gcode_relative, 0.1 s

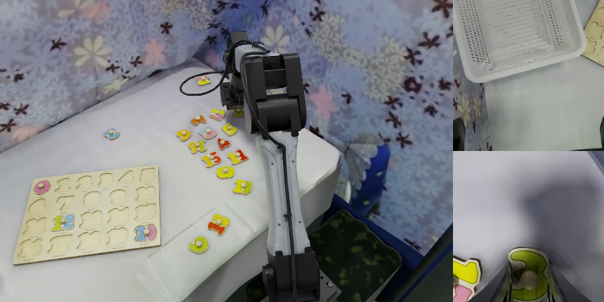R 483 -498 18, 31 -18 -93, -50 -86 -1, 29. L 267 275 313, 48 1 -88, 1 -100 0, 98. Camera -130 6 707, 54 -41 -74, -61 -80 0

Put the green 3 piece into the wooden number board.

T1 G91 G1 X0.0 Y0.6 Z0.5 A-0.1 B-0.1 C0.0 S28.2
